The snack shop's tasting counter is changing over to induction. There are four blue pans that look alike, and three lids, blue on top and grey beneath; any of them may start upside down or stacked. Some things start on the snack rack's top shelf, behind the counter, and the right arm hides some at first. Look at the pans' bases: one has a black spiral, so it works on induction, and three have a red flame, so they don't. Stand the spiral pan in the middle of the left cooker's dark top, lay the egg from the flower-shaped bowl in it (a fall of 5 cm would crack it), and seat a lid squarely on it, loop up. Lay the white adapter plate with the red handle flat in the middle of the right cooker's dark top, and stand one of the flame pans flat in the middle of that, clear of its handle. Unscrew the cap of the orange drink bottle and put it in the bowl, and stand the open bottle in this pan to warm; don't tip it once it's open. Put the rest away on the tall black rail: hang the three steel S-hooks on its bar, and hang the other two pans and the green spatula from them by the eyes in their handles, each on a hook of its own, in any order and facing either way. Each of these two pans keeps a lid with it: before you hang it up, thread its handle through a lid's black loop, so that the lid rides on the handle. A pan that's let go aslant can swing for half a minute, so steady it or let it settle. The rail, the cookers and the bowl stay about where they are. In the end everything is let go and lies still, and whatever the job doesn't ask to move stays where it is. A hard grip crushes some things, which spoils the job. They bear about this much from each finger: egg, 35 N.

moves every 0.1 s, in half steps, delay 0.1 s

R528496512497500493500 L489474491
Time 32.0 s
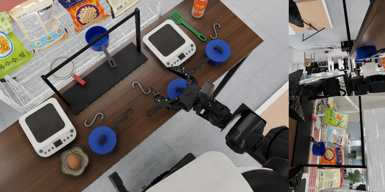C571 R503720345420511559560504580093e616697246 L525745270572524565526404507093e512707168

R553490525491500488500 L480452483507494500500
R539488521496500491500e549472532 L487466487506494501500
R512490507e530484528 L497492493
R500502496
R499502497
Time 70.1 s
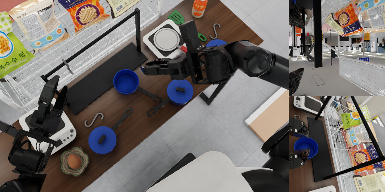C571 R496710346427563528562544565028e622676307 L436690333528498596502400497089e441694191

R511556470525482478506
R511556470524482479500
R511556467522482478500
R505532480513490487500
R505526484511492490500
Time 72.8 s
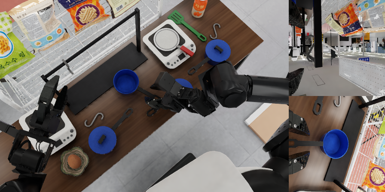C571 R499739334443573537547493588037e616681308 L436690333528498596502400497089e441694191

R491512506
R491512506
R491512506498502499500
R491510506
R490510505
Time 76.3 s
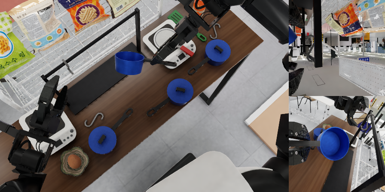C571 R502700347434557452513573568014e599657332 L436690333528498596502400497089e441694191

R521458512467488504490e469454521
R522458518470490503490
R512480512483496501490
R501498505
hold
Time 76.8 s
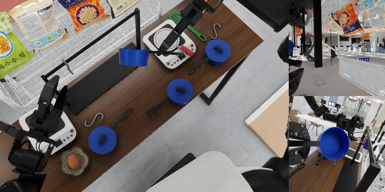C571 R506691349437542435506587550014e593649336 L436690333528498596502400497089e441694191

hold
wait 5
R526516504514502499490
R550532507528502496490
R545522506521502496490
R538524502521502496490
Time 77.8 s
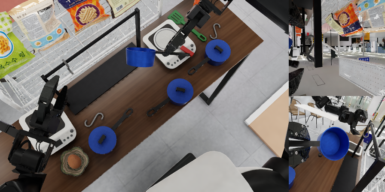C571 R512695350436550441508580559014e601648333 L436690333528498596502400497089e441694191

R550536509529504494490
R540524510521504496490
R533524511521502496490
R540536522529502494490
R549542534535504493490
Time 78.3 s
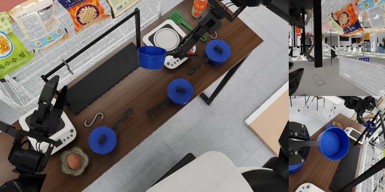C571 R522702354437564456512565575014e613645328 L436690333528498596502400497089e441694191

R542542535534504495490
R539542540534504495490
R537544543535506493490
R530544546533504492490
R527542549530504493490
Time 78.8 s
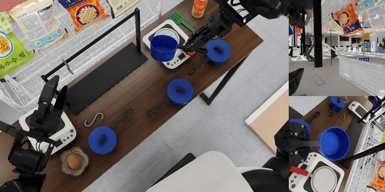C571 R531713366439577482519536591014e624638322 L436690333528498596502400497089e441694191

R516526531519502495490
R514526534519502495490
R509528547524504496490
R511530544519504495490
R506522536516502496490
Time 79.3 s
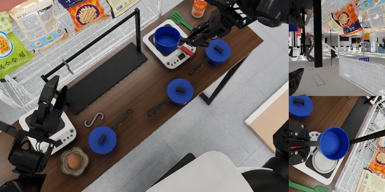C571 R535720377442581501523515596014e625637320 L436690333528498596502400497089e441694191

R505518531514502497490
R503514525511502497490
R504512521508502498490
R501510517507502500490
R502508515507502500490
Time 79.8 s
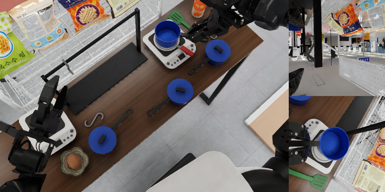C571 R535724384443582510524505597014e625638321 L436690333528498596502400497089e441694191

R503508514505500499490
R503508514505500499490
R501508514505502499490
R503506511
R502504504
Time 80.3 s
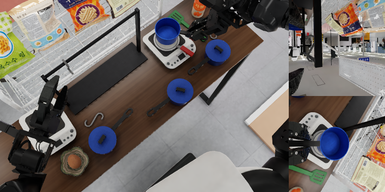C571 R535726388444582515525500597014e624639321 L436690333528498596502400497089e441694191

R503502502
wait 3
R501512503
R501522503503500499490
R499526502
R500520500
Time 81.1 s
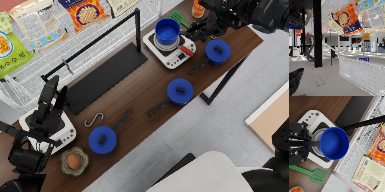C571 R535729388444582516525498597014e624640321 L436690333528498596502400497089e441694191

R499510502
R502510501503500499490
R500512500
R501516498
R500514500
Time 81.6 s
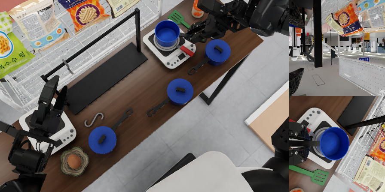C571 R535732388445582517525497597014e623641322 L436690333528498596502400497089e441694191

R500510500
R500506500
hold
R502502501500502500517
R502502501500502500517
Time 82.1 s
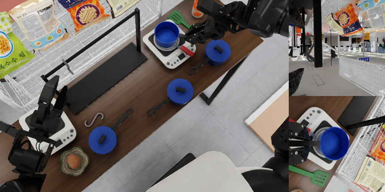C571 R535733388444581517525497597015e623642322 L436690333528498596502400497089e441694191

R501502498500500500514
R501502498500500500507
hold
hold
hold
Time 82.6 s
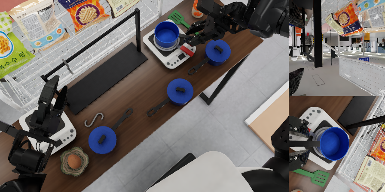C571 R535734388444581517525497597029e624641321 L436690333528498596502400497089e441694191

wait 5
R518464494
R536428491
R540426499507488492505
R534446497509476485505
R525474501511472481508
R519490511514472480506
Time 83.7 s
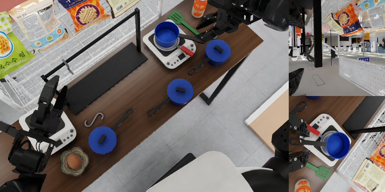C571 R544721387449585514514492599033e628633318 L436690333528498596502400497089e441694191

R513500506511470481508
R511502504511470481506
R512500507512470479506
R512500507512470479500
R509498505511470481500
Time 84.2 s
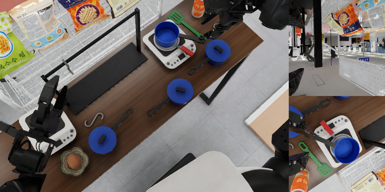C571 R550721389463592513484480597042e627634319 L436690333528498596502400497089e441694191

R510498506511470481500
R511498509511470481500
R514498508511470481500
R515500509511470481500
R515502509512472479500
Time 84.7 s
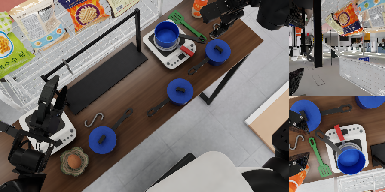C571 R554720391477596515453476585043e626636320 L436690333528498596502400497089e441694191

R514506508512472479500
R513508506511470481500
R515512507511470481500
R518516509512470479500
R516522508511470478500
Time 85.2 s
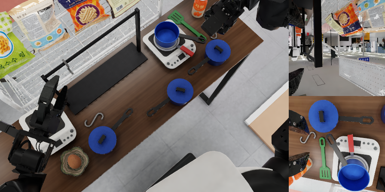C571 R558722394491597522427478565043e625638320 L436690333528498596502400497089e441694191

R517528506511472478500
R516536508512472479500
R516544505510470480500
R514548504509472482500
R513542506509478485500
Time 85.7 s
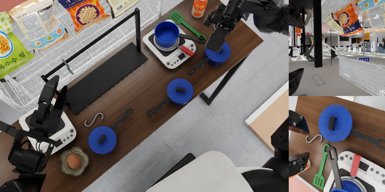C571 R562730396502595532409488540043e624641321 L436690333528498596502400497089e441694191

R510536503507484488500
R504520500502492492500
R503516502501492494500
R504516505504490493500
R505518503504492493500
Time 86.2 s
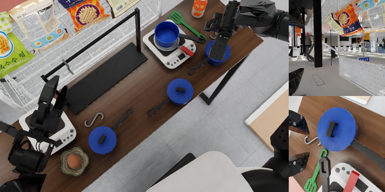C571 R565736397506592538404495527043e623643322 L436690333528498596502400497089e441694191

R502518501503492495500
R502516501502492497500
R503516502503494495500
R505516503503494495500
R502512501
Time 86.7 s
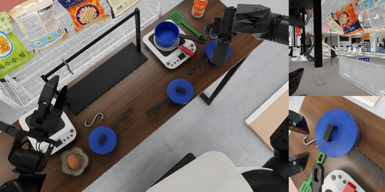C571 R566740397508591541402499520043e623645322 L436690333528498596502400497089e441694191

R502504501
hold
hold
hold
hold
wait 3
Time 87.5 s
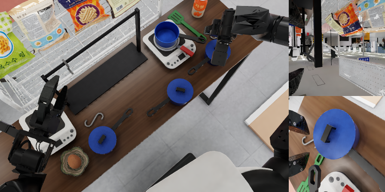C571 R566741397508591541402500519043e622645322 L436690333528498596502400497089e441694191

hold
R502518508
R503530514
R505534510
R505518508
R503514507
R501516505
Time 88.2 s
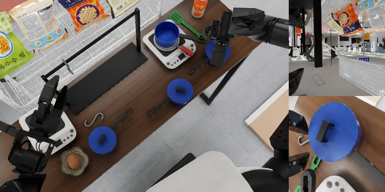C571 R566747400508591541402500520043e620649323 L436690333528498596502400497089e441694191

R501516505
R501514505
R501514505
R501514505
R501512505
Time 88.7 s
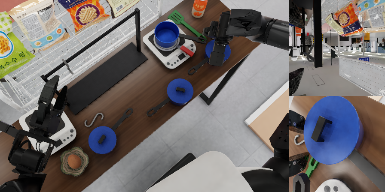C571 R567751401508591541402500520043e619651323 L436690333528498596502400497089e441694191

R501506503501500498460
R500500500501500498460
R499500497500500500466
R498502496498500499472
R499502497498500499472
